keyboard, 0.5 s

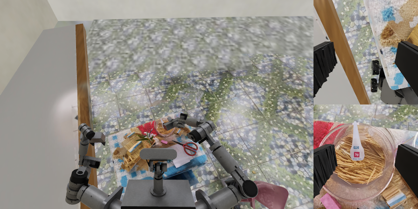R 81 1273 666, -24 82 51, 89 -2 45, 72. L -448 1196 456, 1 100 4, 100 -1 2, 72. Camera 1411, -1 83 56, 100 1 0

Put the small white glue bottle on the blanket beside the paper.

R> a14 f6 s4 q1 j1
